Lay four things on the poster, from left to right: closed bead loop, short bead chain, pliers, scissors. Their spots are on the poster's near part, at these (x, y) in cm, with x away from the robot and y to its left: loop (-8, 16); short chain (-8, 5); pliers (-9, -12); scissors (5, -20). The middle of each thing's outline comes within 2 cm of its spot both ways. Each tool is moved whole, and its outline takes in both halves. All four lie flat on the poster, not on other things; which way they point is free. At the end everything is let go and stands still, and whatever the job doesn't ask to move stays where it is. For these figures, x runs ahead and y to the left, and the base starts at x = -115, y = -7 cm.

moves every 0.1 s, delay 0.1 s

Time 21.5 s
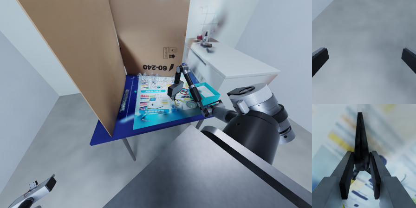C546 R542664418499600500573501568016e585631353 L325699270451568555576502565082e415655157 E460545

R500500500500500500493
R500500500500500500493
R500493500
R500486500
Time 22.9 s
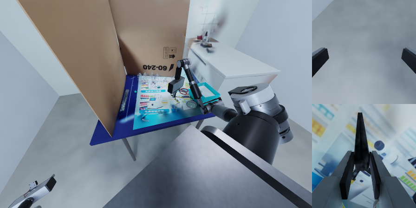C546 R541652414499600500571501570015e584628356 L325699270451568555576502565082e415655157 E460545

R493483470500489500490
R494490471500486500490
R494497472501483500490
R495504472500481500490
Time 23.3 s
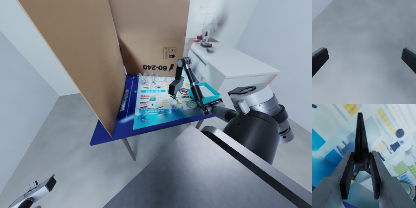C546 R539646402499600500557500582015e585630354 L325699270451568555576502565082e415655157 E460545

R495509473500481500490
R495512473500482500490
R495513473500482500490
R495513473500482500490
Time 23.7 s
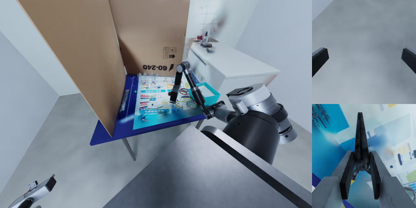C546 R537649391499600500532500595015e589633349 L325699270451568555576502565082e415655157 E460545

R496513473500481499490
R496513473500481499490
R495513473500482500490
R496521476500484500490
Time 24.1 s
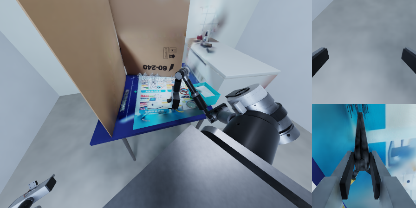C546 R534655379499600500504500600015e594636344 L325699270451568555576502565082e415655157 E460545

R497526480500486500490
R499518487499491499490
R501508495
R500506500
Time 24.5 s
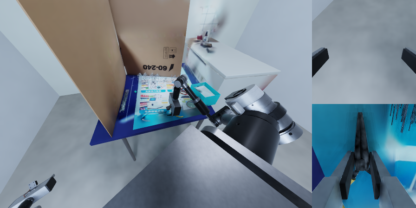C546 R533663372500600499487501599015e598638339 L325699270451568555576502565082e415655157 E460545

R500505500
R500504500
R500502500500500500515
R500500500500500500515
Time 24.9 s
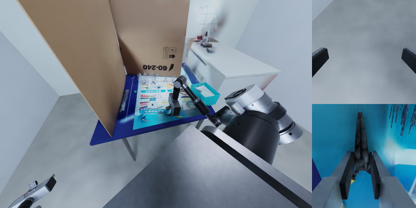C546 R533664373499600500487500599019e599638339 L325699270451568555576502565082e415655157 E460545

R500500500500500501506
hold
hold
hold
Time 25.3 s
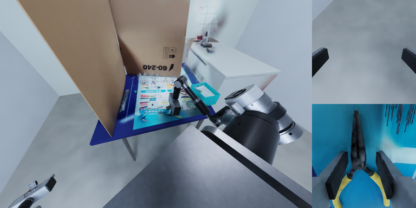C546 R533664373499600500487499599030e599638339 L325699270451568555576502565082e415655157 E460545

R500493500
R500486500
R499476501
R499469501
R499480502
